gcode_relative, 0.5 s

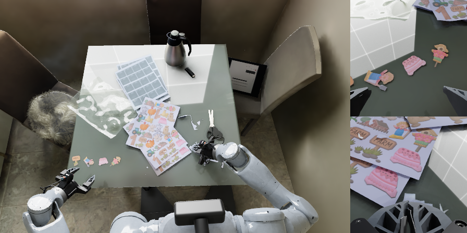R 367 -53 18, 37 60 -71, 85 -53 0, 3. L 259 466 89, 64 -31 -70, -45 -89 -1, 78. Camera 48 52 1146, 41 -1 -91, -5 -100 -1

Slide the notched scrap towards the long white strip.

T1 G91 G1 X3.5 Y1.2 Z-9.0 A0.0 B0.0 C0.0 S2.5
T2 G91 G1 X0.0 Y0.0 Z0.0 A0.0 B0.0 C0.0 S78.8
